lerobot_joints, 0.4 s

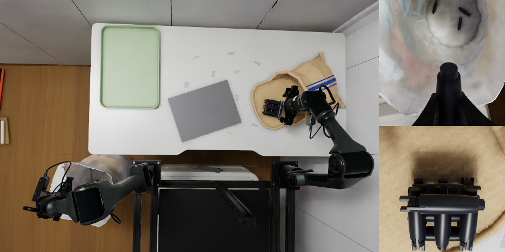R joints 5 101 -55 0 51 107, 287 -281 86, -1 0 -100, -98 19 1, 99. L joints 106 104 -54 6 39 25, -98 617 82, -11 10 -99, 96 -24 -13, 12. Camera 160 190 1116, 4 -6 -100, 2 -100 6
{"right_j1.pos": 4.7, "right_j2.pos": 101.2, "right_j3.pos": -55.0, "right_j4.pos": -0.4, "right_j5.pos": 50.6, "right_j6.pos": 106.8, "right_grip.pos": 100, "left_j1.pos": 105.9, "left_j2.pos": 103.6, "left_j3.pos": -53.9, "left_j4.pos": 5.6, "left_j5.pos": 38.8, "left_j6.pos": 25.0, "left_grip.pos": 12}

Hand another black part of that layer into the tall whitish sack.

{"right_j1.pos": 4.7, "right_j2.pos": 103.0, "right_j3.pos": -54.3, "right_j4.pos": -0.4, "right_j5.pos": 48.6, "right_j6.pos": 106.6, "right_grip.pos": 100, "left_j1.pos": 106.0, "left_j2.pos": 104.0, "left_j3.pos": -54.0, "left_j4.pos": 5.5, "left_j5.pos": 39.2, "left_j6.pos": 25.3, "left_grip.pos": 44}
